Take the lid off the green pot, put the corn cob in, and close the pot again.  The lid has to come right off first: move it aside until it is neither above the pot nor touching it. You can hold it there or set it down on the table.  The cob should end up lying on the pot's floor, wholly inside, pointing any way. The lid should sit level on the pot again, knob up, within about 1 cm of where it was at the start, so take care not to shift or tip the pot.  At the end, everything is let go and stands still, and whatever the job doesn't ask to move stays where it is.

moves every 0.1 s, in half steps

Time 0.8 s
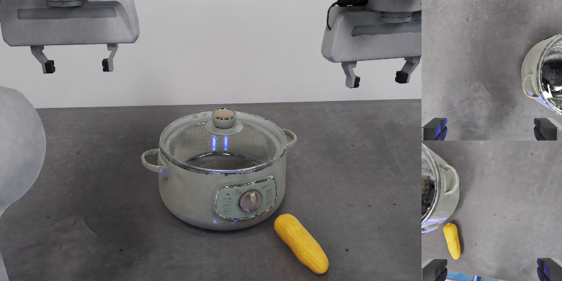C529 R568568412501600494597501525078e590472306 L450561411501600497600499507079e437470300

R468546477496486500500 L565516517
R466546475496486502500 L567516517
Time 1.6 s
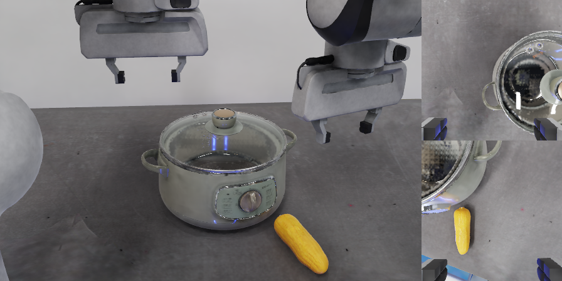C529 R555587401502599488589503545078e591468317 L477568417500600499600500508079e440466316

R468546475496488502500 L567518517
R466546475496486502500 L565518519
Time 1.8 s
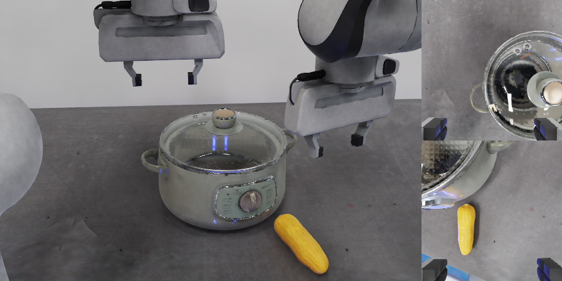C529 R552592399503599487587504549078e589467322 L483570419501600499600499508079e441466321

R466546475496486502500 L565518517
R466548475496486502500 L565516517
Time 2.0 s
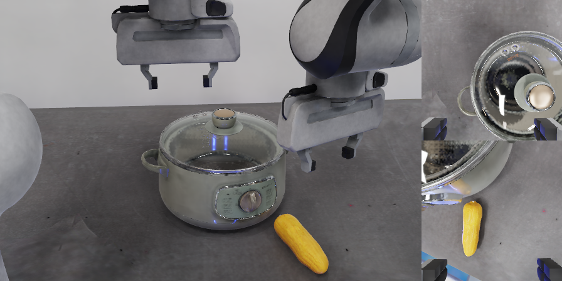C529 R548597396503599485584505554078e587466327 L490572420501600499600499508079e443466326

R470544478496488502500 L561514515
R474536480496492502500 L551512514502500502500
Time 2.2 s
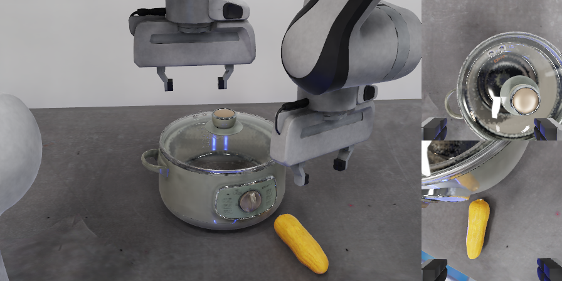C529 R546601394503599484582506557078e585465332 L496573422501600499600500508079e444466330

R479528484498494500500 L541510511
R487514493 L523506508
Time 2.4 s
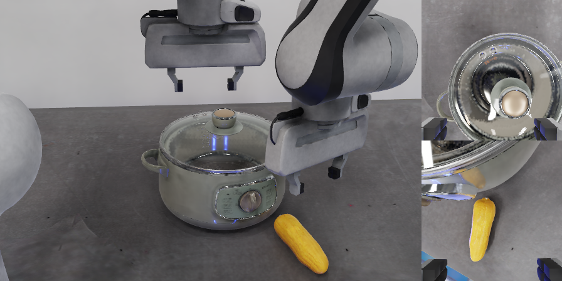C529 R544603392504599484581507558078e583465335 L499574423500600499600500508079e445466333

R488512495 L520506506
R488512495 L518506505
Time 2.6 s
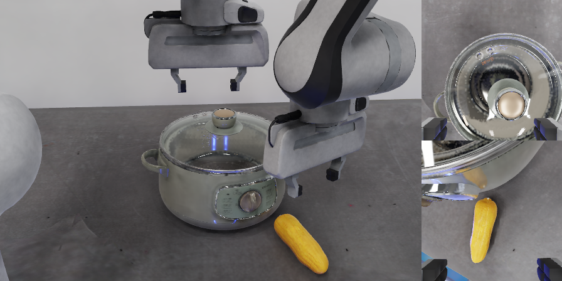C529 R543604392504599484581506559078e582465336 L501574423500600499600500508079e445466334

R487518491 L524506506
R489514493 L520506506
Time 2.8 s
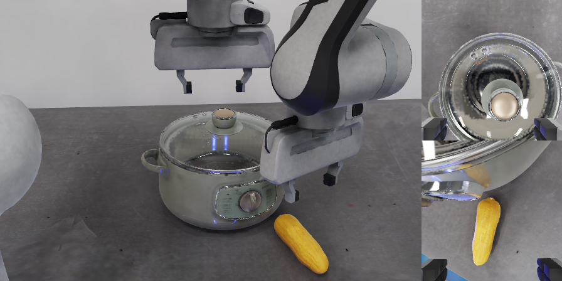C529 R542606391504599484581506559078e581465338 L503575423500600499600500508079e445467336

R490510495 L516504505
R490510495 L516504505
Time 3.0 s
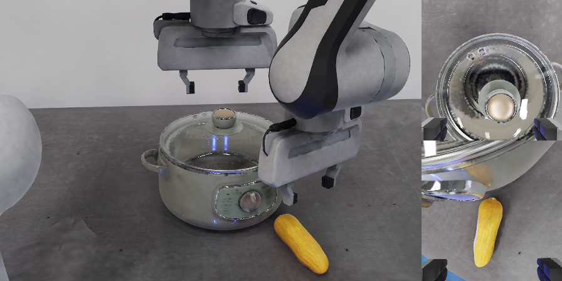C529 R541607390504599484581506559078e580465339 L504575424500600499600500508079e446467337

R491512493 L518506505
R492512495 L516506505
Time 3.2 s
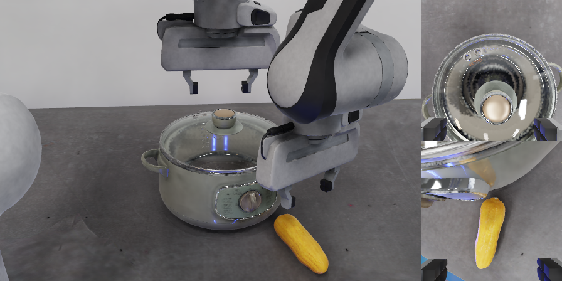C529 R541608390504599484581506559078e579465341 L506575424500600499600500508079e446467338

R494506498 L510504503
hold
